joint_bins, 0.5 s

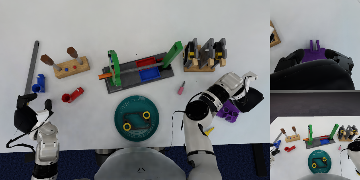R joints -57 -14 -73 36 -66 69 -46, 273 -407 57, 45 -33 -83, -51 -86 6, 49, tips -14 52 126, -16 111 124, -48 41 56. L joints 20 41 10 -31 -13 57 43, 249 339 96, 74 -9 -67, 43 82 37, 35, tips 10 55 124, 11 98 131, 47 35 55. Camera 155 15 692, 20 -1 -98, -3 -100 1

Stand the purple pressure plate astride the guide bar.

128 128 128 128 128 128 128 125 128 128 128 128 128 128 128 128 128 103 137 148 189 112 141 105 112 128 128 128 128 128 128 128 128 128
